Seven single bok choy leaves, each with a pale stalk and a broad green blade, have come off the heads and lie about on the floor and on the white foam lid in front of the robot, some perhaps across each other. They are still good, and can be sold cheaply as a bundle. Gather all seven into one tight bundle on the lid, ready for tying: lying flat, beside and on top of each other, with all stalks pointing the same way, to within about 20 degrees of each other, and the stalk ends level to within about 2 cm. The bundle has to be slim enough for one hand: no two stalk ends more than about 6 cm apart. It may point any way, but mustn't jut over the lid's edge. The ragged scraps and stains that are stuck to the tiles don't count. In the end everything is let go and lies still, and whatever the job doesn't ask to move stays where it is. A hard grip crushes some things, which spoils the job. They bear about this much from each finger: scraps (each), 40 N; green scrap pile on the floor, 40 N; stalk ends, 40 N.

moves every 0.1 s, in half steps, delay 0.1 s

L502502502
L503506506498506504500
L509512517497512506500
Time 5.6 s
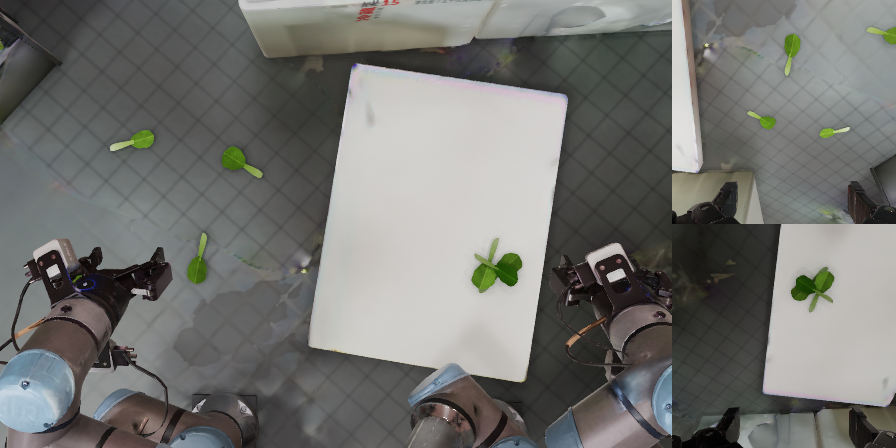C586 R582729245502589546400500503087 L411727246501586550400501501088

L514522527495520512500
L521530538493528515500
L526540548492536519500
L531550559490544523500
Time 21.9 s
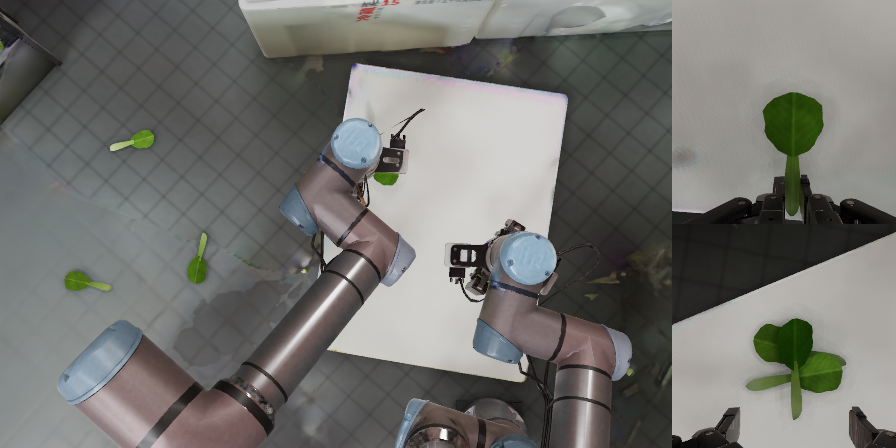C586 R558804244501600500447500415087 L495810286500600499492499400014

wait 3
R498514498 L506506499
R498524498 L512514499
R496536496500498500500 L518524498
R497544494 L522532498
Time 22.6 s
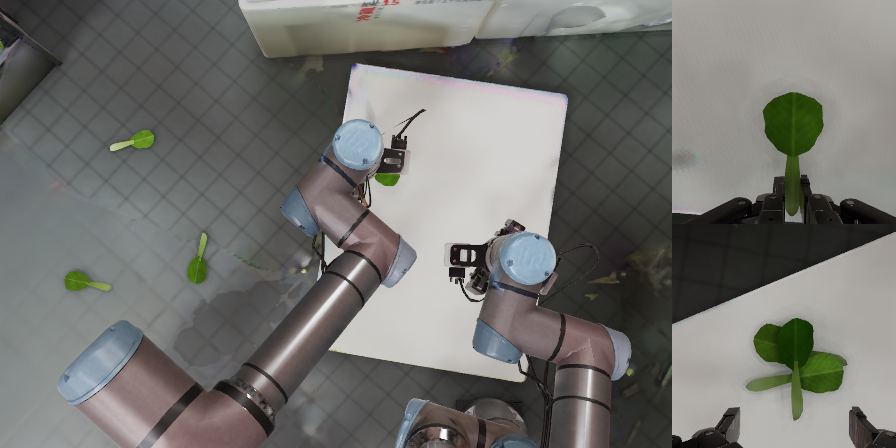C586 R558806244501600500447500415087 L496810286500600499492499400014

R497548492500496500500 L524536498
R497548492 L524536498
R497538494 L518528500
R498532496 L512526499
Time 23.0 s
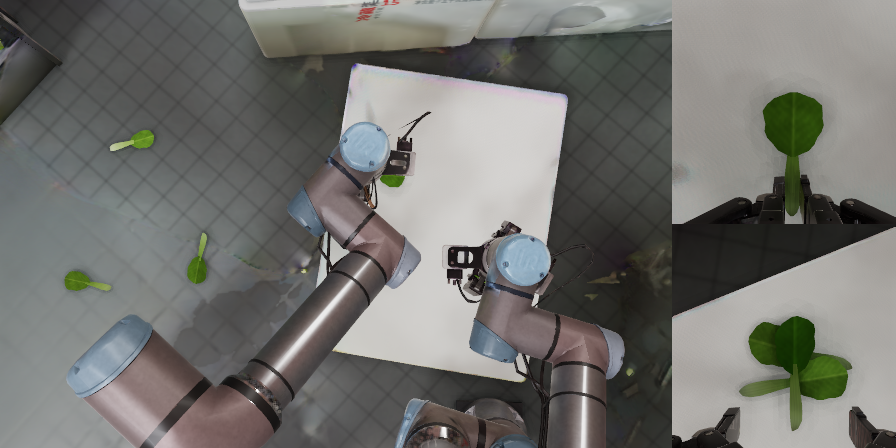C586 R558811243501600500448501415087 L499813286500600499492499400014

R498528496 L506526501
R498524498500498500467 L504522500
R498518498500498500467 L502520500
R498514498500498500460 L500516500500500500514
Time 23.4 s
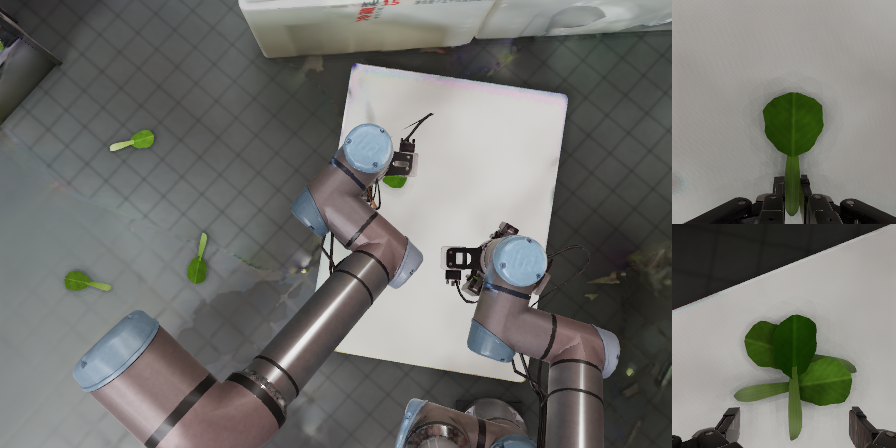C586 R558814243501600500449501414087 L500816286500600499492499400014

R498508498500498500460 L500512500500500500509
R500506498500500500460 L500508500500500500509
R500504498500500500460 L500506500500500500509
R500502498500500500460 L500504500
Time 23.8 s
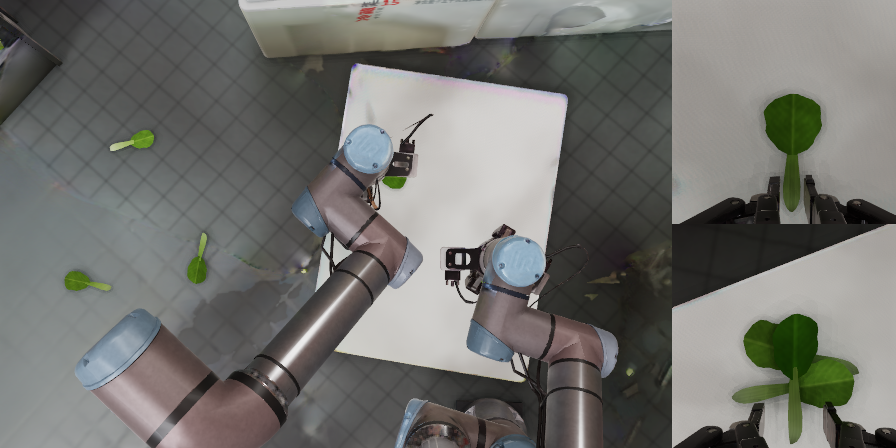C586 R558815243501600501449501414047 L500817286500600499492499400024

R500502498498500500460 L500504500
R500500500498500500460
R500500500498500500470
R500500500500500500484
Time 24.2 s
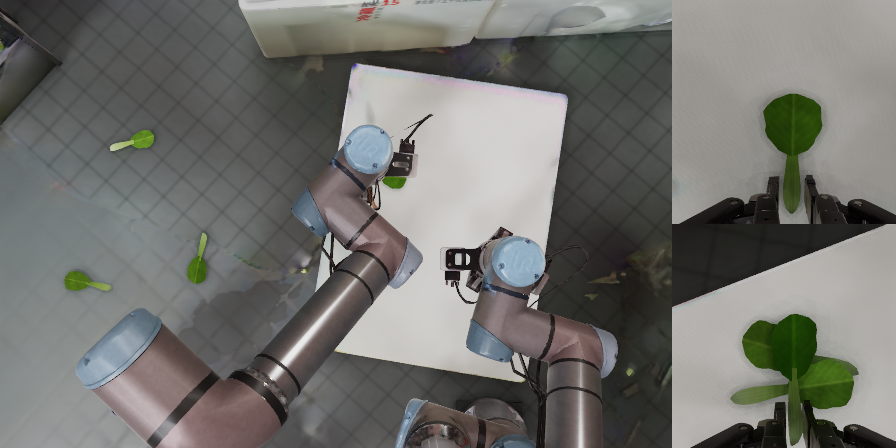C586 R558815243501600500449500414015 L500817285500600499492499400023

R500498502500500500485
R500498502500500500485
hold
hold
hold
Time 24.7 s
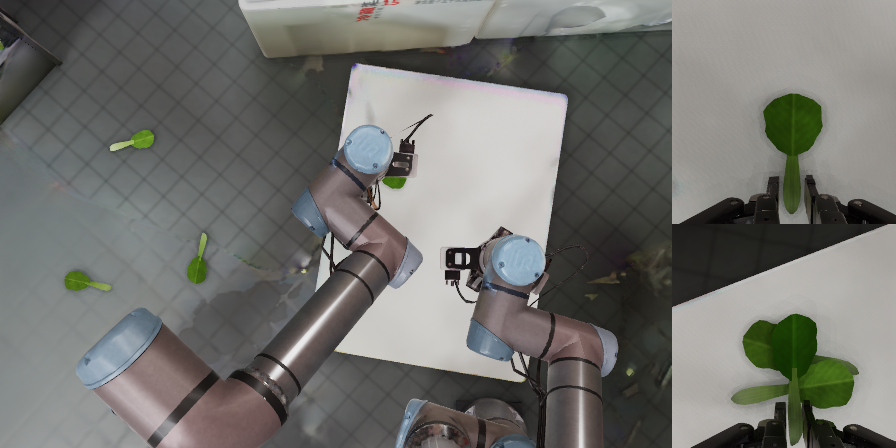C586 R558815243501600500449500414015 L500817286500600499492499400023

hold
R500490500 L500490500
R500480498 L500480500
R500472498 L500470500
R500464500502502500490 L502460502
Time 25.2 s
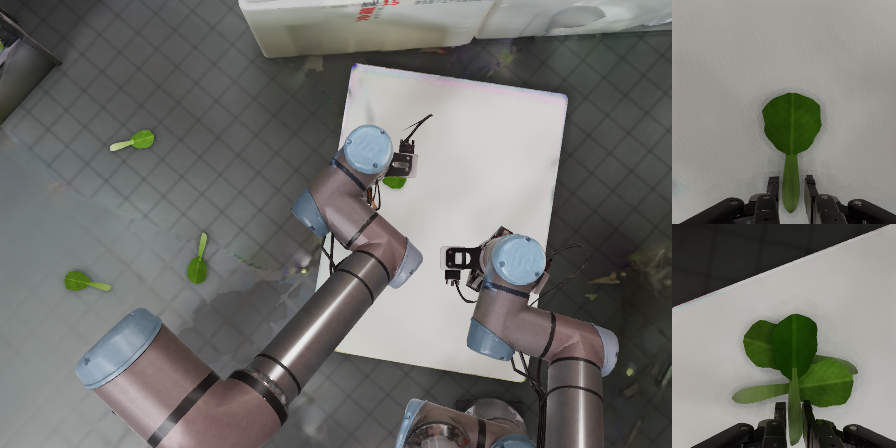C586 R558814243501600500449500414015 L500816285499600499492499400023

R500462500502504500490 L502456502500518500540
R500460500 L502454502500534500540
R500458500500506500490 L502454502500550500540
R500458500500506500490 L502454502502560500540
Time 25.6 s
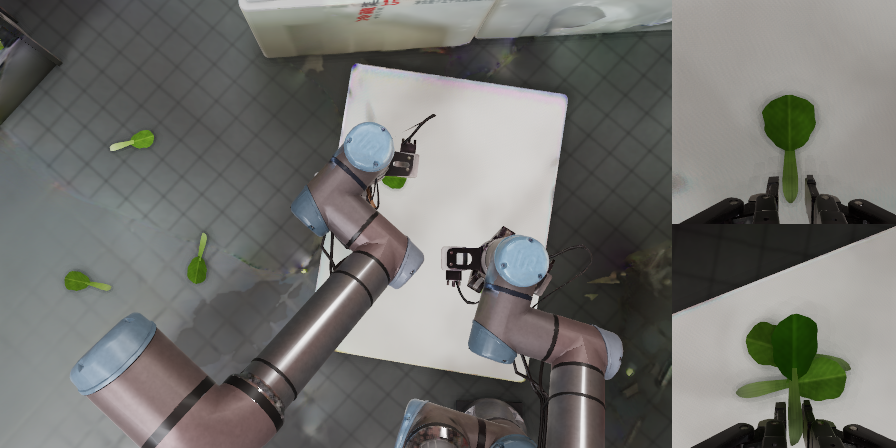C586 R558809243501600500448500415015 L500812285499600499483499401038

R500468500 L502464502502596498540
R500478500 L500474502500628498536
R500486500 L500484502500658498525
R500492500 L500490502500676500524
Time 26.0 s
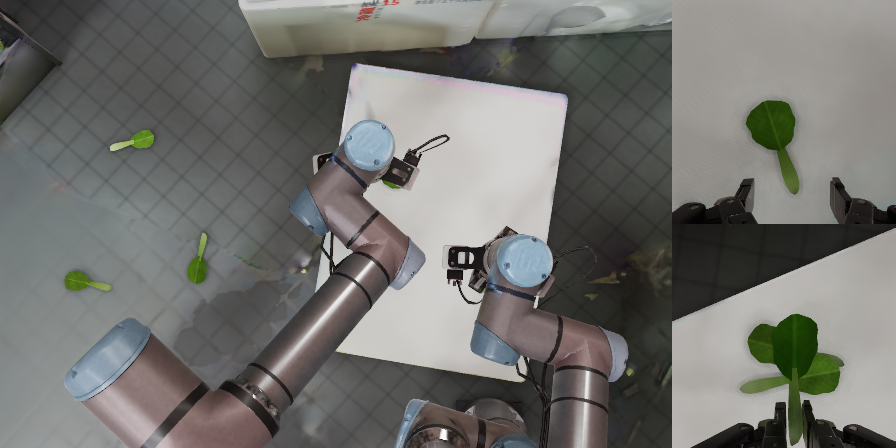C586 R558806243501600500446500416015 L500808285499600499444499417077

L500494502500640500511
L500494502500598500500
L500496502502560500500
L500496502500532500500
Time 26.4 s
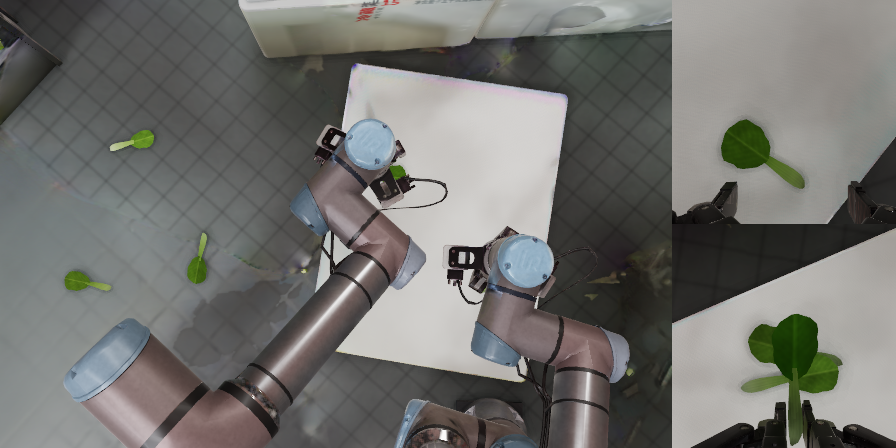C586 R558805243501600500446500416015 L500808285499600499409499458088

L500496502500516500500
L500496502500508500500
hold
hold
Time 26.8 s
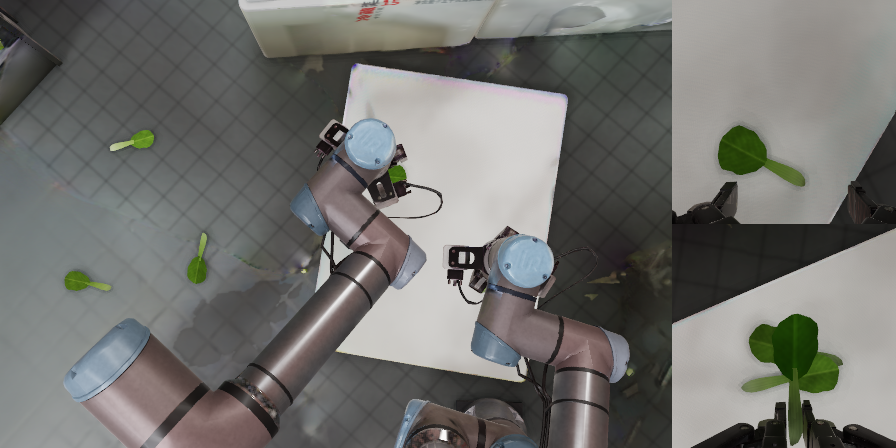C586 R558805243501600500446501416015 L500807286499600499407499464088

hold
hold
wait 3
L490500499
L464502499500504500500
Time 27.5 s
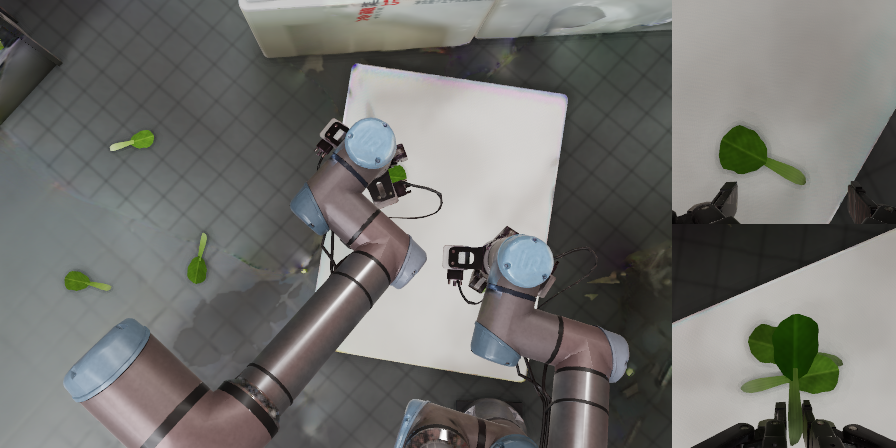C586 R558805243501600500446500416015 L500807286499600500407499464088

L424506497500510500500
L376512491500520500500
L331516483500528500500
L290520469500534500500
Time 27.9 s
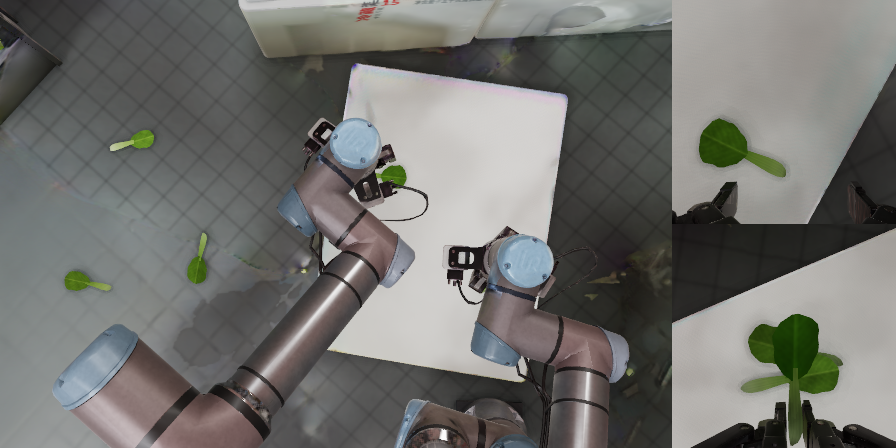C586 R558805243501600500446500416015 L489808285499600500405499469088

L257526451500540500500
L237530431500544500500
L294526440500536500500
L292530423500538500500
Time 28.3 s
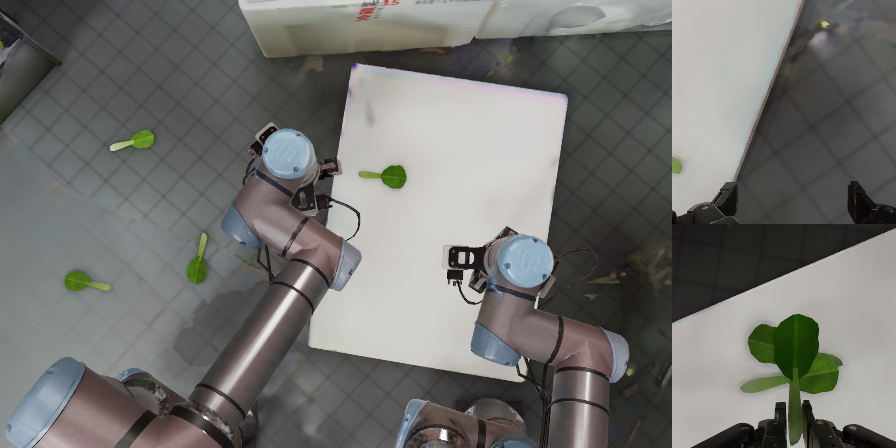C586 R558805243501600500446500416015 L461810280499600500401499485088

L293534408500538500500
L285538387500542500500
L286542373500542500500
L303542366500542500500
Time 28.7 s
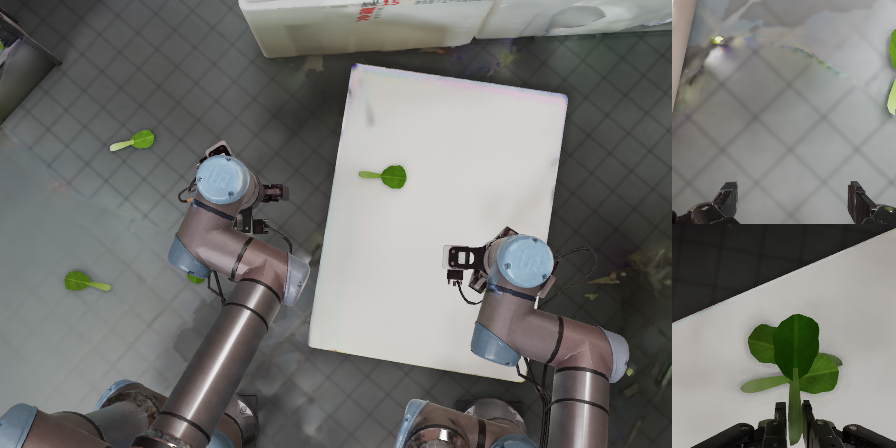C586 R558805243501600500446500416015 L436814269499600500400499500088

L331540371500538500500
L365536386500532500500
L403528413500524500500
L439520442500516500500
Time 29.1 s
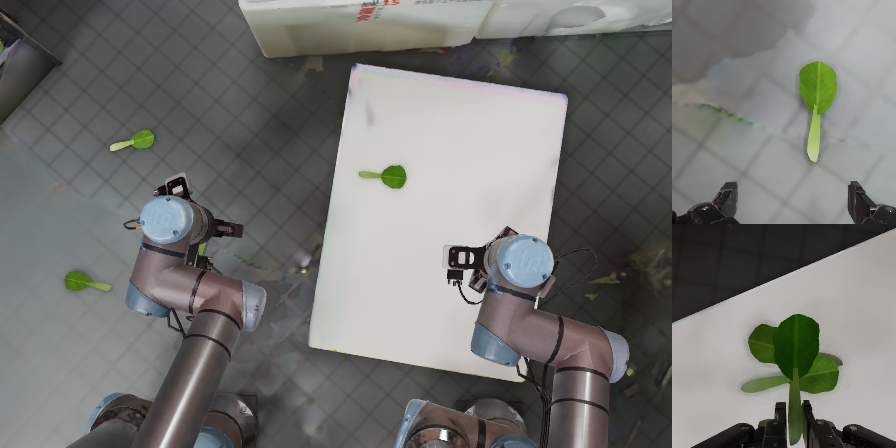C586 R558805243501600500446500416015 L416818255500600500401500515088

L465512465500508500500
L482508480
L493504489
L497504494
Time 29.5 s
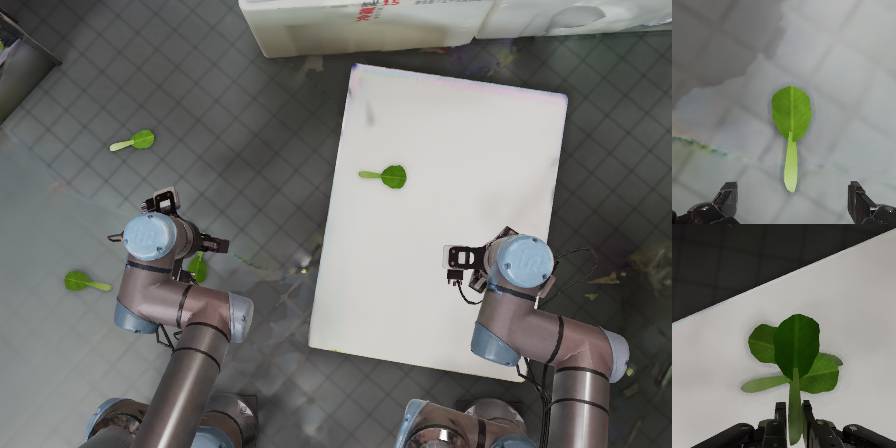C586 R558805243501600500446500416015 L412819251500600500402499518088

L498502496
hold
hold
hold
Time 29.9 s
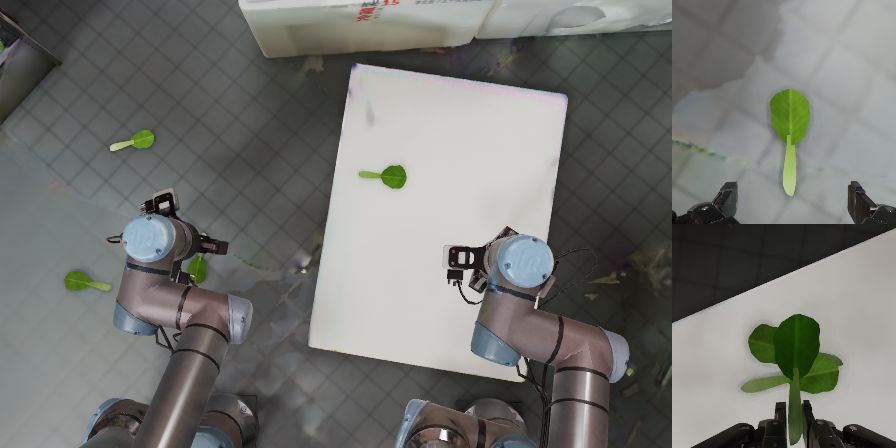C586 R558805243501600500446500416015 L412820250500600500402499519088

hold
R497498510
R483490539500492500490
R461478583500482500490
R428472632500470500490
R388470677500458500490
R345478709500450500490
